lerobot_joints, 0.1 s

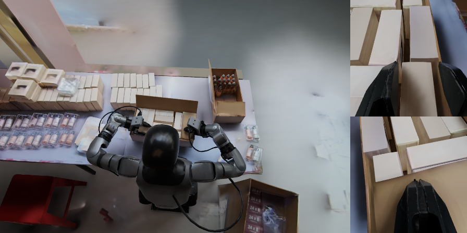R joints -24 -56 15 -25 34 39 47, 256 -75 109, 24 77 -59, 96 -28 1, 0. L joints -29 71 -27 0 -39 0 -72, 235 116 106, -4 -87 -50, -100 5 0, 42. Camera -167 -37 1058, 46 2 -89, 7 -100 1
{"right_j1.pos": -24.4, "right_j2.pos": -55.6, "right_j3.pos": 15.2, "right_j4.pos": -25.4, "right_j5.pos": 34.0, "right_j6.pos": 38.6, "right_j7.pos": 47.5, "right_grip.pos": 0, "left_j1.pos": -28.7, "left_j2.pos": 71.3, "left_j3.pos": -26.8, "left_j4.pos": 0.2, "left_j5.pos": -39.4, "left_j6.pos": -0.3, "left_j7.pos": -71.8, "left_grip.pos": 52}

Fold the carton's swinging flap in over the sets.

{"right_j1.pos": -24.2, "right_j2.pos": -55.4, "right_j3.pos": 16.0, "right_j4.pos": -24.2, "right_j5.pos": 33.4, "right_j6.pos": 39.1, "right_j7.pos": 46.9, "right_grip.pos": 0, "left_j1.pos": -28.8, "left_j2.pos": 73.4, "left_j3.pos": -26.0, "left_j4.pos": -1.9, "left_j5.pos": -41.8, "left_j6.pos": 1.5, "left_j7.pos": -72.0, "left_grip.pos": 61}
